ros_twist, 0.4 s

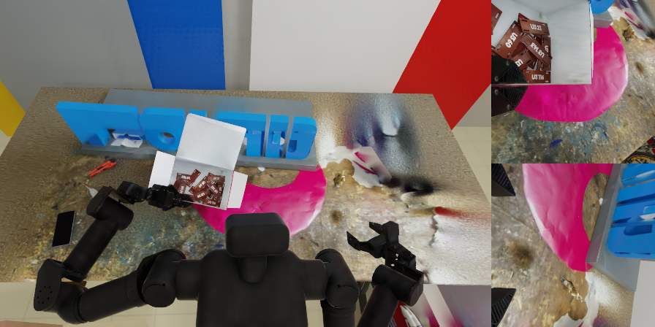R 266 -444 160, 75 31 -59, 38 -93 -1, 103. L 335 235 240, 20 -63 -75, -89 20 -41, 2. Camera -156 29 1258, 55 -2 -83, 0 -100 2

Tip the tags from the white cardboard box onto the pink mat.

right_twist: {linear: {x: 0.000, y: 0.000, z: 0.000}, angular: {x: 0.00, y: 0.00, z: 0.00}}
right_gripper: {position: 0.103}
left_twist: {linear: {x: 0.043, y: -0.036, z: 0.005}, angular: {x: 0.20, y: -0.18, z: -0.22}}
left_gripper: {position: 0.000}
